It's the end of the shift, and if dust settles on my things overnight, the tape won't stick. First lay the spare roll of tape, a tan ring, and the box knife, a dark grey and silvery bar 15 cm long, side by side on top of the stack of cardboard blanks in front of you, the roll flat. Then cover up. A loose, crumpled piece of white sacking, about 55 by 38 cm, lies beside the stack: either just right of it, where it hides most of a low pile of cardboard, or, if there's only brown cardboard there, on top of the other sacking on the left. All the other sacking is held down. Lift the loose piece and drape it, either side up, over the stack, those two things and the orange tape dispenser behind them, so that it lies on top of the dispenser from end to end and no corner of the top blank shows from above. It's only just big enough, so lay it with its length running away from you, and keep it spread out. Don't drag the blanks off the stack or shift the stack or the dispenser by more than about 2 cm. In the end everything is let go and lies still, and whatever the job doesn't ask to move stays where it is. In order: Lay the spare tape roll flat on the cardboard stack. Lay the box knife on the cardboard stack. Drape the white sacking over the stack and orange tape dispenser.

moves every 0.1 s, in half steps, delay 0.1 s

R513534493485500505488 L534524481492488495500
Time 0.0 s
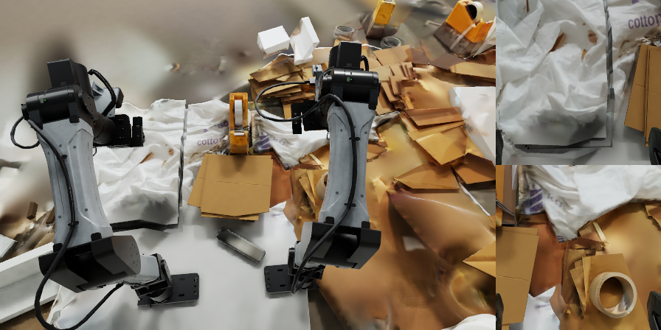C556 R544636371499587550600498505098 L425637361496587548600500507098

R526568485469500509488 L566550462487476493500
R532596481456500514482 L588562447483464490491
R532602483454498515487 L586556440487454491491
R530598483458496516482 L580556442487446491492
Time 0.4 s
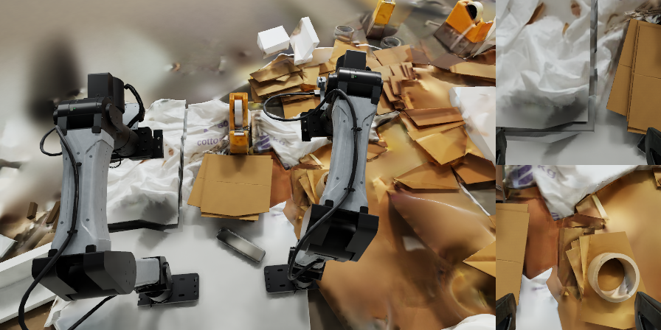C556 R549649367496595529600504502075 L440648354497593537599497514090

R530594481458496516487 L576560441485442488500
R526586481462496516485 L576562445485440488494
R524580482466496517490 L578562446485438488495
R520564486473498513490 L582562446485438488494
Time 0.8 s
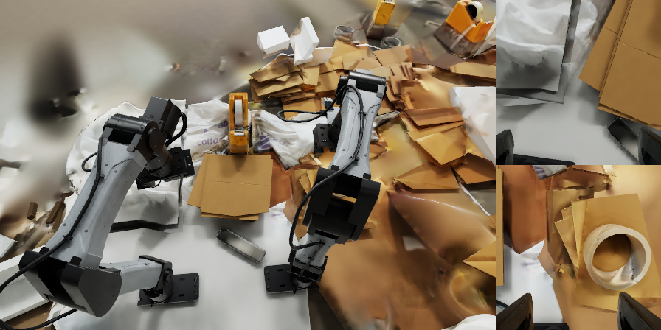C556 R555664364489599506599511501054 L456659345495597524594497533082

R515552487477498512494 L584562446485438488500
R509538489483498508495 L586568448483440488494
R509530491487498507500 L590570449483440488495
R507518493491500505500 L594570447481440486493
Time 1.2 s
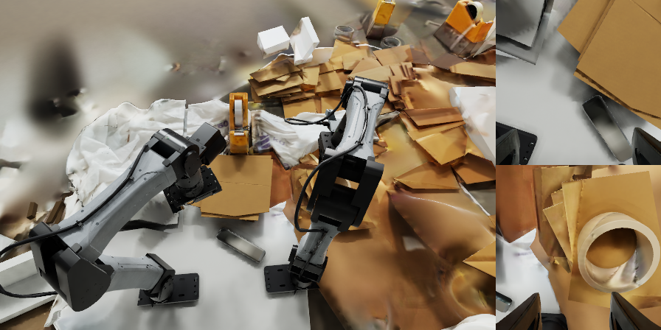C556 R557671363485599496599515501047 L471671336494599514585498553074

R505512494496500504500 L598570444477442486495
R503508494 L592566445477446486495
R500506496 L584560446477450486500
R502504496 L567548453481458488500
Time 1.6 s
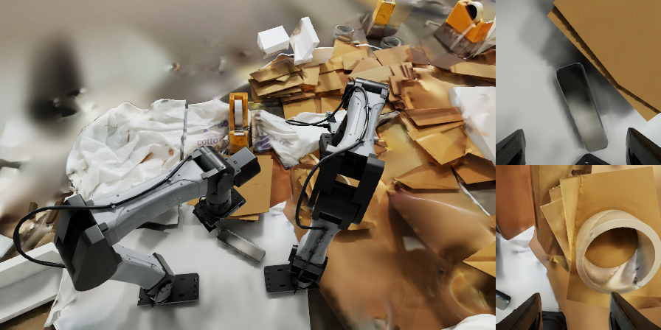C556 R557672363484599494599516501047 L486682328497600504571499571067

R502504496 L557538457483464490500
R500504496 L542528466485474492500
L531522473486480495500
L518514482490486497500
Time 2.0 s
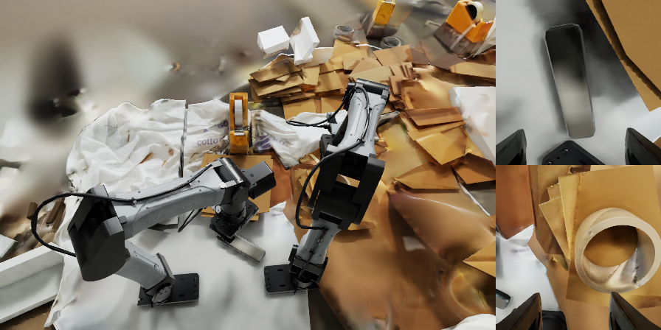C556 R557673362484598494599516500047 L493687324501600499560500580067

L512508485494492497500
L509506489496496498500
L507504491
L507502493
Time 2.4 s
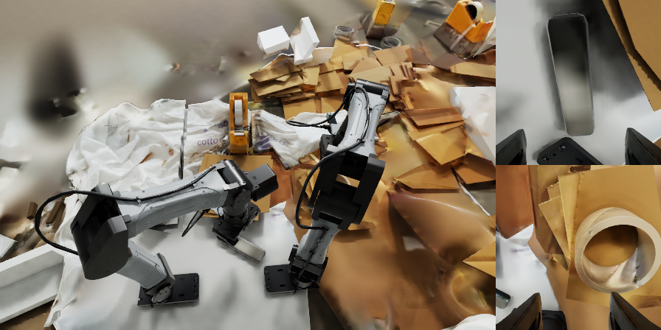C556 R557673362484598494599516500047 L494688323501600498558501582067

L507502493
L505502492
L503502494
hold
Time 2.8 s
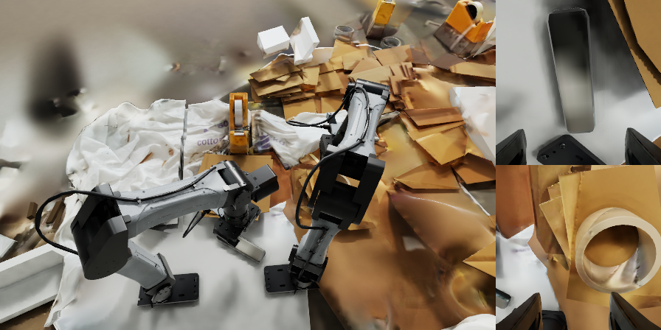C556 R557673362483598494599517500047 L494688322502600497557502582067

hold
hold
hold
R496530498 L502530500500498500500
R493560493 L504560500
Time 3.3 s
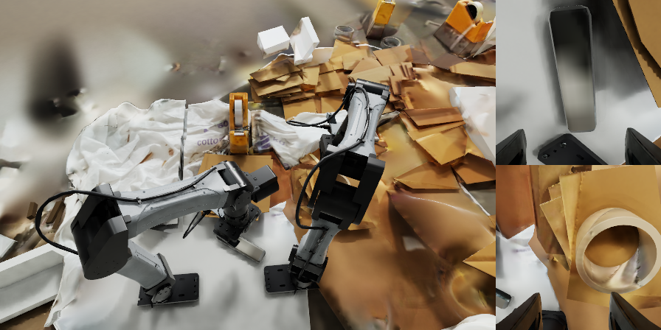C556 R557674362483598493599517500047 L495689323503600497557500582067

R493550493 L496556496498496504500
R491540493 L495554493497496506500
R492536499507500495500 L500548498
R490538497504500496500 L498550498498496502500
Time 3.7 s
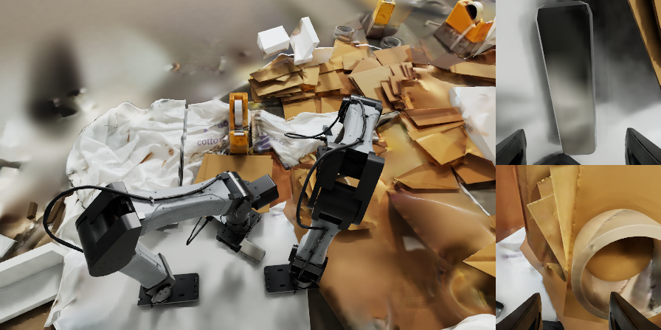C556 R556684360482598491598518500047 L495698322503600497556501583067

R492522497504500496500 L494538497
R494516501506500497500 L496530498
R494514503507500495500 L498526500
R494510503507500495500 L496526500
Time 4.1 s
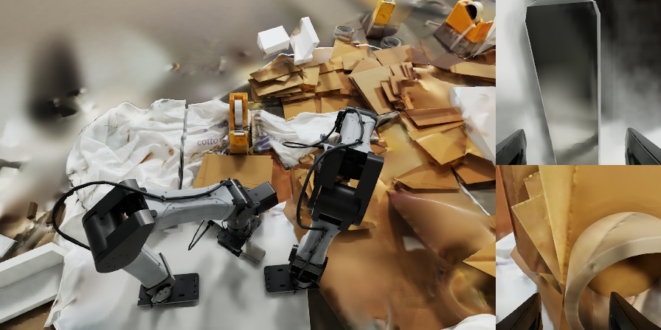C556 R556692359482598491598518500047 L495706322503600497555501583067

R494506503507500495500 L496522498
R495504506507502495500 L496518498
R495504508507502495500 L498518500
R495504508506500497500 L498518500
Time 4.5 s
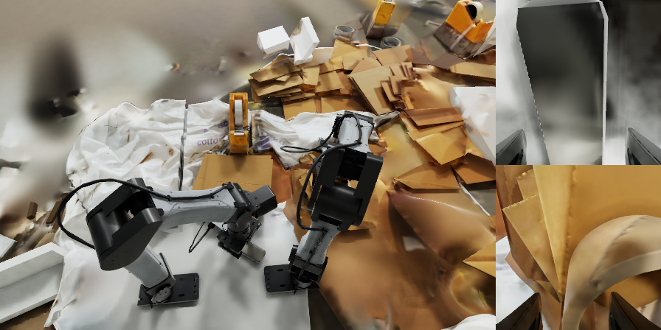C556 R555694359482598491598518499047 L495709322503600496555501584067

R495504506506500497500 L498518500
R495500508506500497495 L498512500500498502495
R497494508506500497495 L498506500500498502495
R497490510506500497490 L498502500500498502490
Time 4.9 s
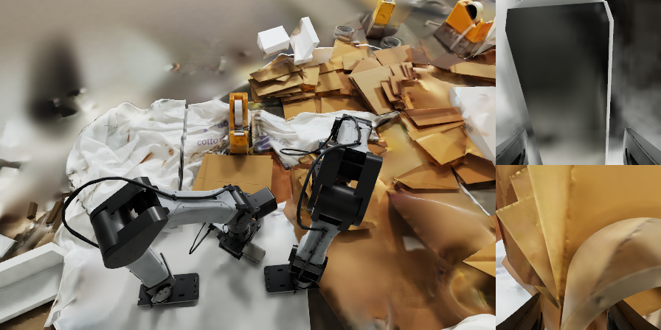C556 R555696358482598491598518499042 L495711322502600496554502584062

R497490510506500497490 L498502500500500502490
R497490510506500497490 L498502500500500502490
R497490510506500497490 L498502500500500502490
R497492508504500496490 L498500502500500500490
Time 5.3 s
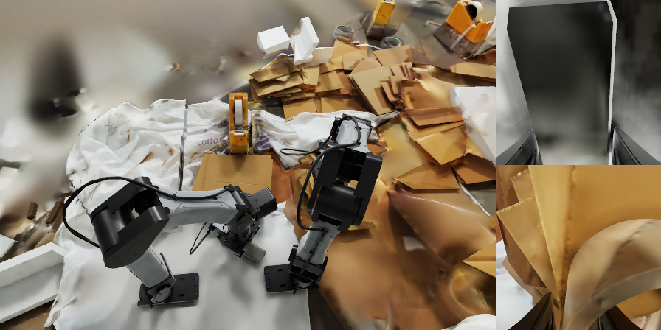C556 R554696359482598492598518500026 L495711322502600496554502584046

R499494506504500496490 L500500502502500500490
R500496504502500498490 L500500502502500500490
R500498500500500498491 L498500500500500500490
R500500500500500500493 L500500500500500500495
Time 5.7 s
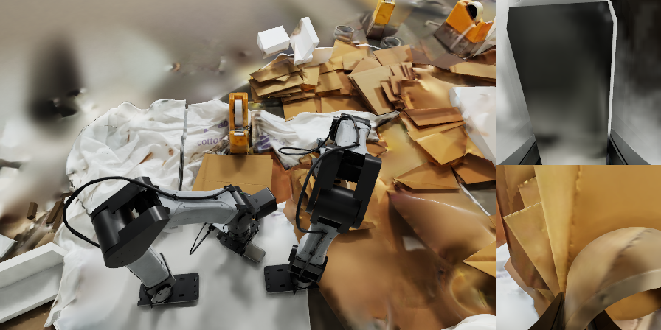C556 R554695359483598494599517500014 L495711322502600496554502584040

R500500500500500500494 L500500500500500500495
R502500500500500500495 L500498500500500500495
R502500498500500500495 L500498500500500500505
R502500498500500500505
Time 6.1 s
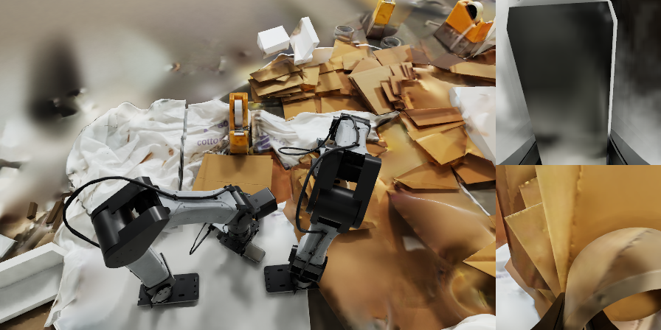C556 R554695360483598494599517500013 L495711322502600496554502584040

hold
hold
hold
R502476500 L500456500
R500452500 L500412502
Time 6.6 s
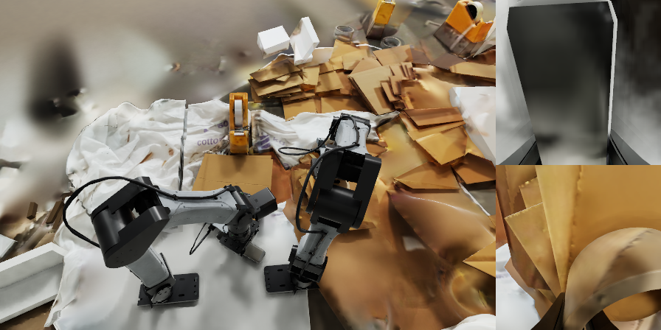C556 R554695359483598493599517500013 L493711321499600494554505584040

R501434508 L518380518505500492500
R508424525509500495500 L540368538512500483500
R508442525511500495500 L536398558510522485500
R506462521509500493500 L531428571507544487500
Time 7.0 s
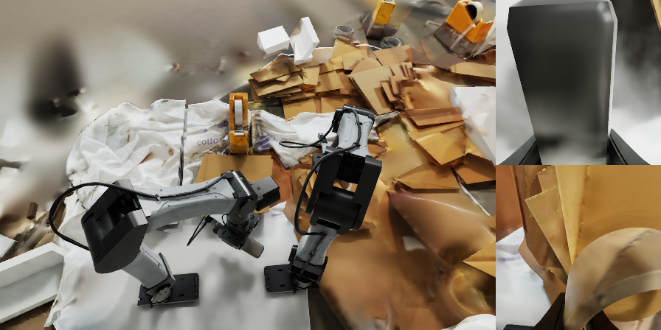C556 R554686359483598492598517499013 L495694322499600494555506583040

R502474516505500492500 L529456595505562490500
R503476514505500492500 L528478603503574494500
R505478515505502492500 L527486609503582494500
R507478515505502492500 L527486611503586494500
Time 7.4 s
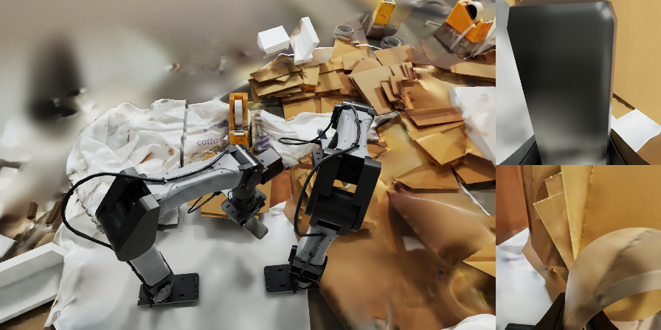C556 R553685360484598493599516500013 L499690337499600494577505564040

R507478515505502490500 L527484613503588494500
R506478517507500491500 L527486615503588494500
R507478515507500491500 L525488613503588494500
R506478517507500491500 L523490611505588492500
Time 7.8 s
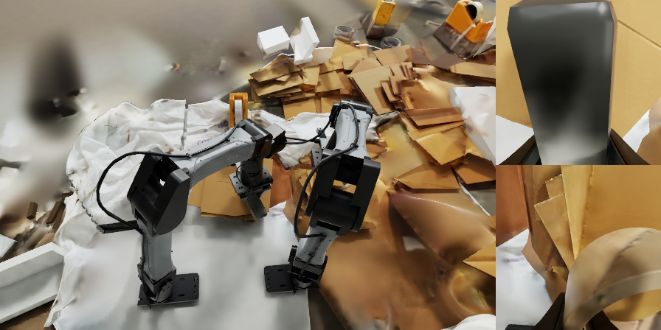C556 R553684360486599493599514500013 L503689354498600491596505529040

R506478517507502491500 L517510592505572494500
R506478519507502491500 L510530575507556495500
R508478519507502491500 L503538549504536498500
R508478519507502491500 L499536534506522499500
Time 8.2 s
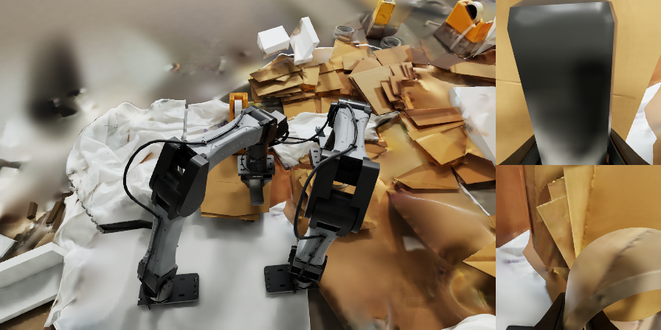C556 R552684361487599494599513500013 L506694363497600490600503499040

R506480519507500489500 L495526526506512499500
R506480519507500489500 L490524517504506500500
R506478519507502491500 L487518513
R508480519507502491500 L487512513
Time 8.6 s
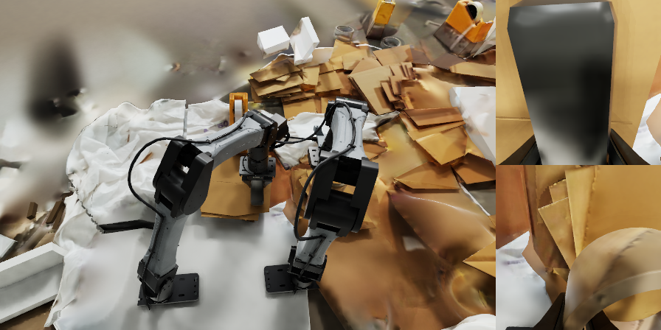C556 R552683361490599494599510501013 L507698364499600492600501495040

R506480519507502491500 L486508515502500502520
R506480519507502489500 L486506515502500502520
R506480519509502489500 L488506515502500502511
R506478521509502489500 L488506515
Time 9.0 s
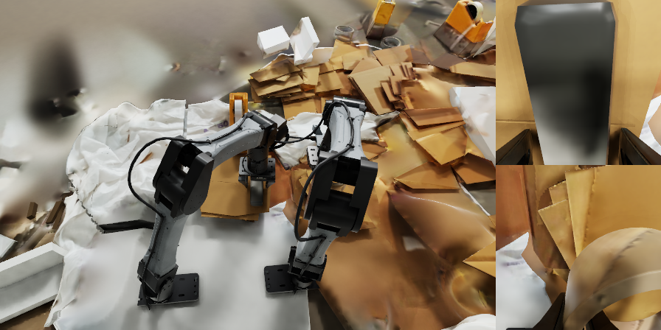C556 R551683361492599494600508500013 L506698365499600492600501495059

R506480521509502489500 L491464511
R506482521509502491500 L494422503
R506480521509502491500 L499390506
R506480521509500489500 L505376515511500495500
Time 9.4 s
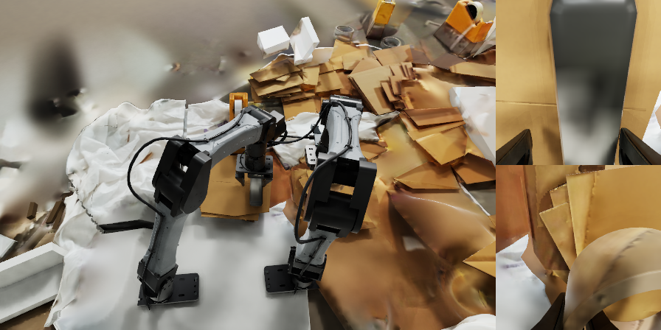C556 R551682362494600494600506500013 L504690364496599489600504495059

R504480521509500489500 L475392514515500493500
R506480521509502489500 L446410515519498494500
R470480523509502491500 L400428510522498496500
R431478525509502493500 L371434503526498497500
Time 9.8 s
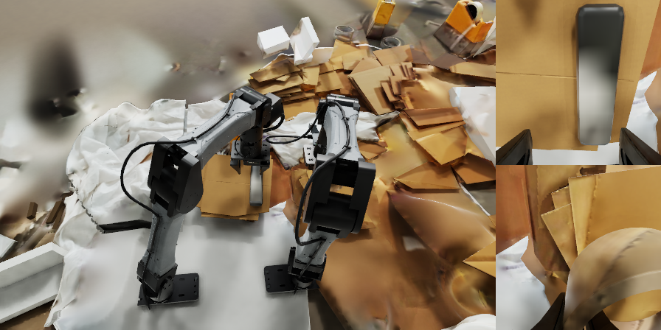C556 R549682363498600495600503502013 L497678366497600493600503497059

R395480524509504495500 L359444504528500497495
R380482518507508495500 L357452504528500499495
R372484515506512497500 L357460502526502501494
R370484515506516499500 L357462500524504502500
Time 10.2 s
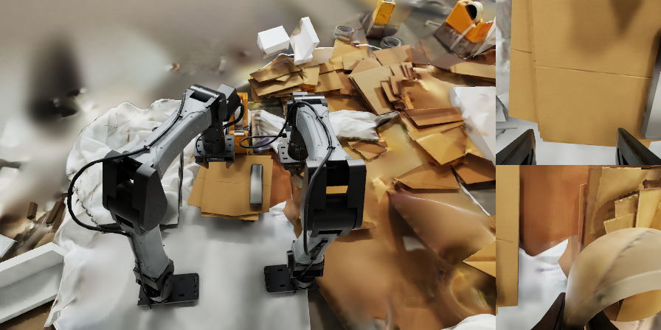C556 R528681364499600496600501508013 L473672367499600506600501503053

R370486517506518499500 L359462500524506502500
R367492519504518498500 L361462500526508503500
R367498519502518498500 L363464498526508503500
R367500521502518498500 L365466498524510502500
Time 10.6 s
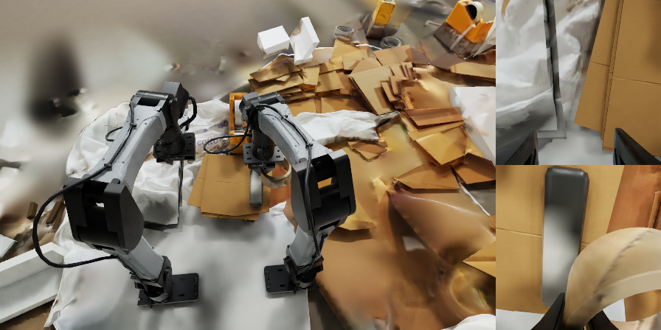C556 R505680364500600498600500507013 L447669368497598518600501507051

R374506530502516498500 L371472503524510500495
R380510534500516498500 L379480508524512498495
R389518541500514498500 L386488513522516496500
R393524545502512498500 L392494519522518496500
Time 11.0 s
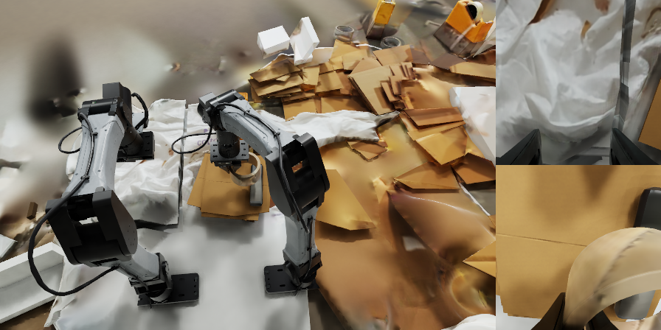C556 R484682368500600499600500504013 L421667370494596529599502512047

R418540540502510498500 L396506534522518496500
R438556532500508498500 L397520544521518496500
R466556523500506498500 L398524552521518496500
R480548518 L396518556524516496500
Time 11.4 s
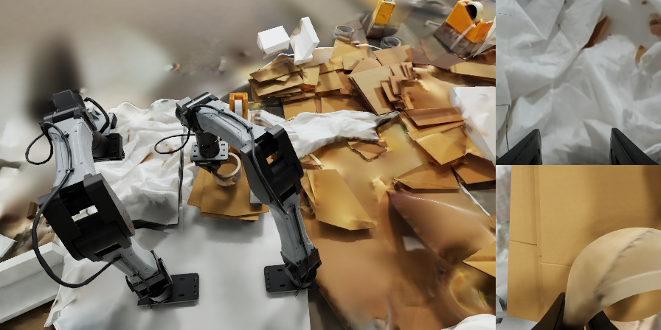C556 R474689372500600498600500502013 L402671374495593537599502511047

R491538509 L393508564528516499500
R500540502 L389502567528514499500
R502534498497502494500 L389502567528514499500
R500526498497502494500 L386504569530512499500
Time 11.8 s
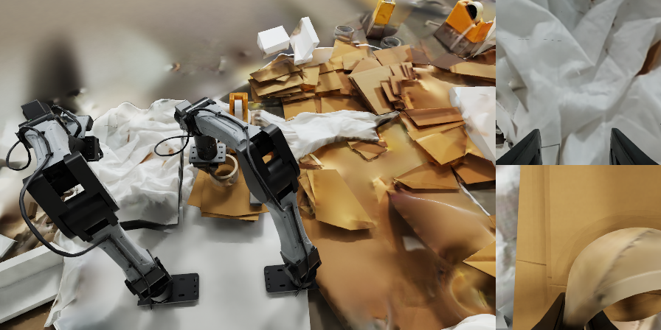C556 R472693374499600500600501501013 L378679382496589545600500509047

R500522500497502494528 L386504569530512499500
R500522500498502496528 L386502569530512499500
R500522500498502496515 L397498566530512499500
R502522498497500494500 L407496561528510501500
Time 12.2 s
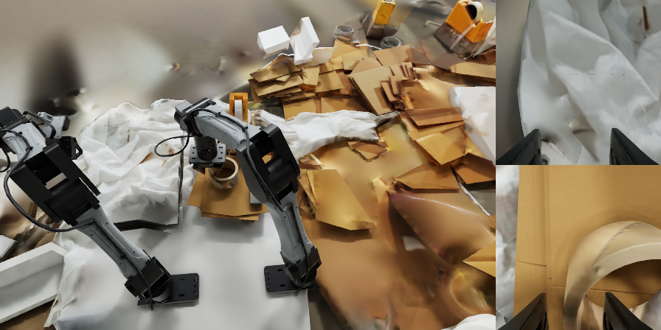C556 R472693374499600500600501500039 L359685390497585553600499508047

R502518498497500494500 L426488553526510501500
R502514500 L441484548524508500500
R502504502 L460480538520508500500
L473480529516508498500
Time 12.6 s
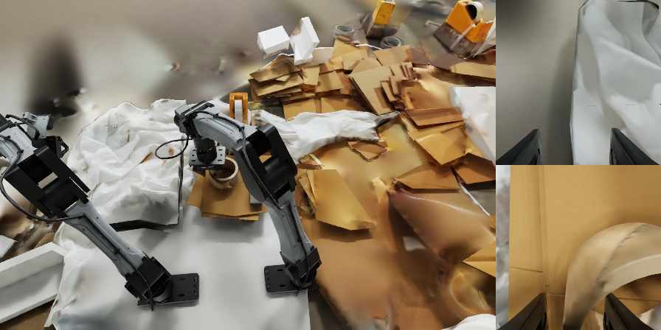C556 R472696373501600498600499500040 L344689396496579561600499507047

L490478523514508497500
L496476518512506499500
L503476514510506499500
L503476514510506499500
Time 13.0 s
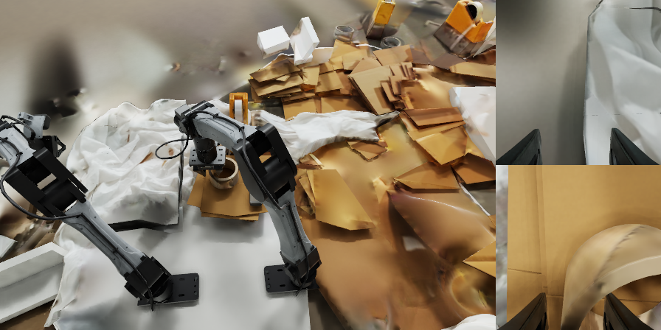C556 R472696373501600498600499500040 L343689397497579562600498506047

L503474514510504499500
L503478514510504499500
L503482510508504499500
L501486508506502501500
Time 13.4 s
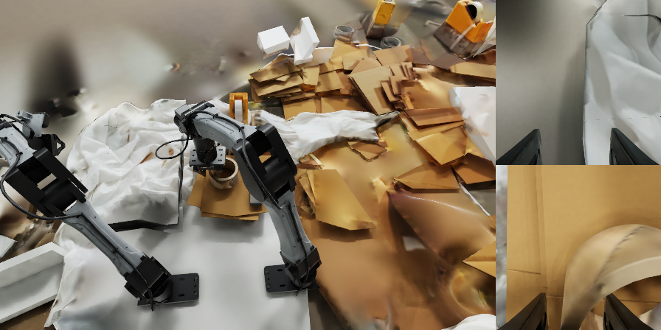C556 R472696373501600498600499500040 L343688398498577564600498505047

L500492504
hold
hold
hold
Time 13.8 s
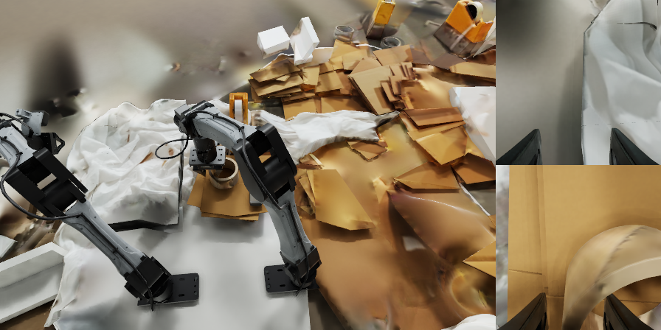C556 R472695374501600499600499500040 L343686399499576566600498504047

hold
hold
hold
R500462500
R500422500
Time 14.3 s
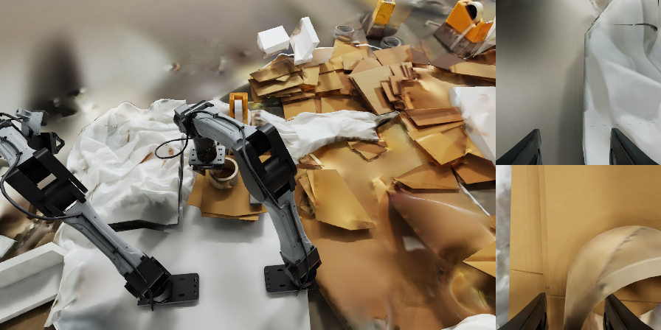C556 R472695374502600498600498500040 L343686399499575566600498504047

R492402501
R484404500506500505500
R473436487513498509500
R462464480521496512500
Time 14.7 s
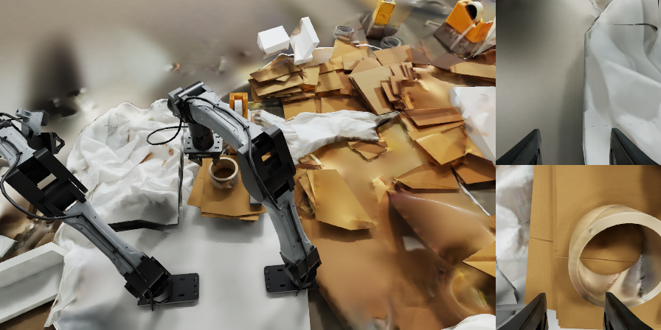C556 R470679373501600500600499501040 L343686399499575566600498504047

R455486465528492517500
R456490453534492520500
R457498447538492522500
R457512443538494520500
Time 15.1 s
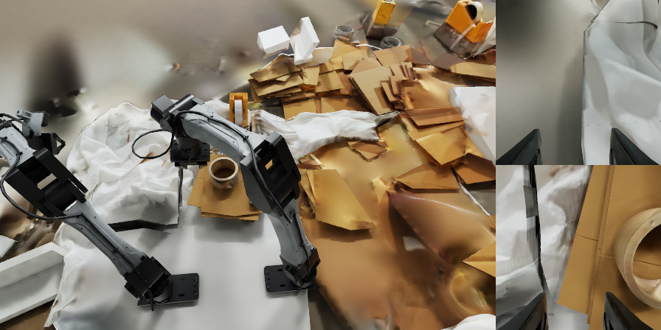C556 R458679368486597518599512510040 L343687399499576565600498504047

R467520446535496516500 L500496500
R475522453531498511500 L500496500
R485516466525500509500 L500496500
R490510475523500508500 L498494500
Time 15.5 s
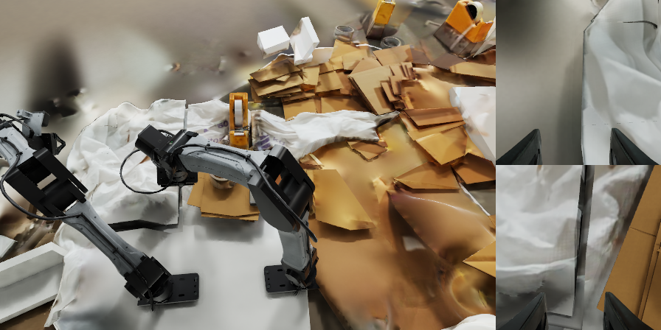C556 R448684359475591534596519519040 L343687399499576565600498504047

R499502486519502508500 L498494500
R505498488516502506500 L500496500
R513494495510504503500 L500496500
R514492497506504501500 L500496500
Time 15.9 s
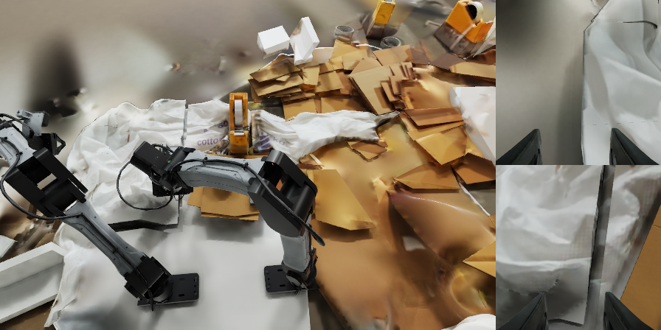C556 R445685357472587540595521522040 L343687399499576565600498504047

R516492500 L500496500
R514492497 L500496500
R514492497 L500496500
R514492497 L500496500
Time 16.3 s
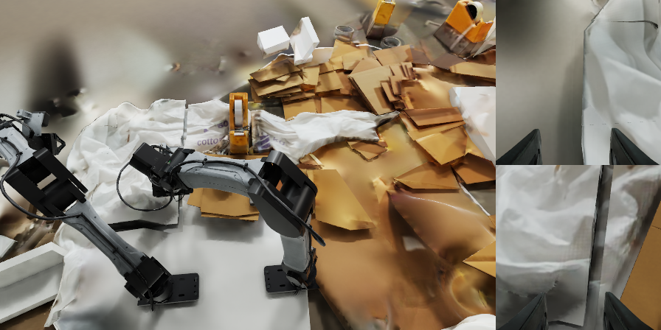C556 R446685357473587541596520521040 L343687399499576565600498504047

R512494497 L500496500
R508496499 L500496500
L500496500
L500496500
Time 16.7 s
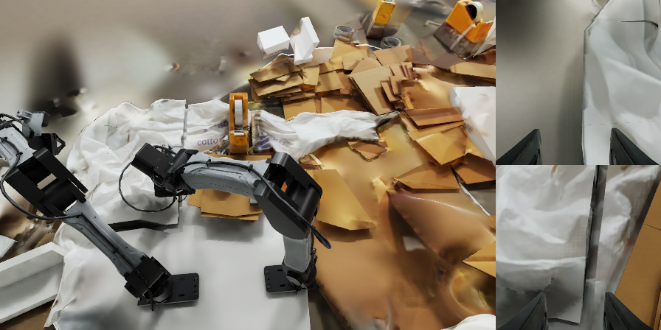C556 R447684357473586542596520520040 L343687399499576565600498504047

L500496500
hold
hold
hold
